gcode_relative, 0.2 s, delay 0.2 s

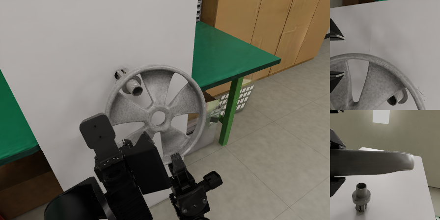R 523 -220 22, 46 0 89, 85 -30 -44, 38. L 558 -59 129, 85 -30 -43, -24 -95 19, 50. Camera 189 81 559, 60 -49 -63, -63 -78 0

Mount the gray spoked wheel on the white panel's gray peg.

T1 G91 G1 X-0.1 Y0.2 Z-0.4 A0.0 B0.0 C0.0 S0.3
T2 G91 G1 X13.2 Y-4.1 Z-5.7 A-0.2 B0.1 C0.0 S49.5
